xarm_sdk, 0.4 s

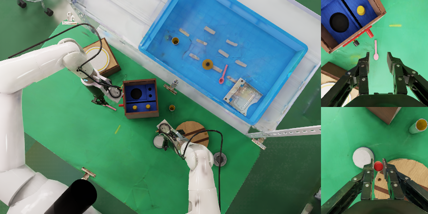R 432 -106 102, 7 34 -94, 98 -21 0, 16. L 396 194 188, -6 -20 -98, -99 -13 9, 34. Camera 329 -141 1539, 13 10 -99, 60 -80 0
right.set_servo_cartesian([431.6, -106.1, 101.7, -179.7, -20.3, 77.9])
right.set_gripper_position(149)
left.set_servo_cartesian([395.9, 193.7, 187.8, 175.0, -11.2, -81.4])
left.set_gripper_position(308)

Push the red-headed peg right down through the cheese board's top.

right.set_servo_cartesian([429.0, -142.9, 101.8, -179.7, -20.3, 76.3])
right.set_gripper_position(19)
left.set_servo_cartesian([395.9, 193.7, 187.8, 175.0, -11.2, -81.5])
left.set_gripper_position(313)
